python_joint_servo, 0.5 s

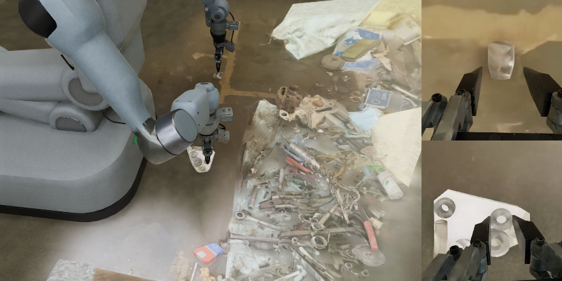R joints -23 75 -67 83 122 -18 67, 262 35 29, 0 0 -100, 18 -98 0, 25. L joints 5 -15 92 -65 -92 26 14, 249 620 64, 0 0 -100, -1 -100 0, 46. Camera 386 -845 1000, -9 71 -70, 99 11 -1
right.servo_j([-0.404, 1.313, -1.174, 1.441, 2.124, -0.311, 1.165])
right.gripper.move(0.025)
left.servo_j([0.079, -0.260, 1.613, -1.128, -1.604, 0.460, 0.246])
left.gripper.move(0.046)

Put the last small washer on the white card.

right.servo_j([-0.412, 1.323, -1.183, 1.403, 2.110, -0.315, 1.137])
right.gripper.move(0.014)
left.servo_j([0.171, -0.359, 1.623, -1.010, -1.667, 0.395, 0.272])
left.gripper.move(0.045)
